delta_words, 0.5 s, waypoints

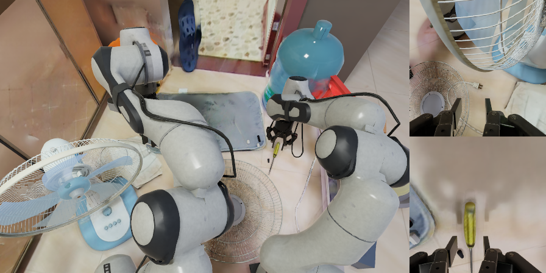R 347 1033 567, -2 94 -34, 92 -11 -37, 40. L -187 728 418, 0 87 -49, -87 25 43, 35. Camera 1080, 0 86 52, 100 0 0

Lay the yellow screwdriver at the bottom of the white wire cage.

R down 49 away 5 tipaway 1 cw 1 tipright 1 open 1 L right 0 tipaway 0 open 1
